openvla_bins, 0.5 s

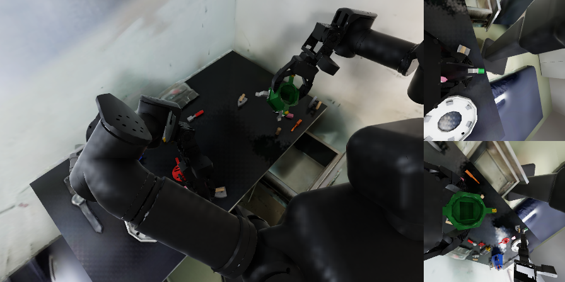R 254 -157 835, -40 73 55, -91 -26 -32, 84. L -23 183 736, 24 88 41, -89 37 -26, 29. Camera 767, 1 -56 -83

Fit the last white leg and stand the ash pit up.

128 128 128 128 128 128 115 132 146 136 128 128 128 80
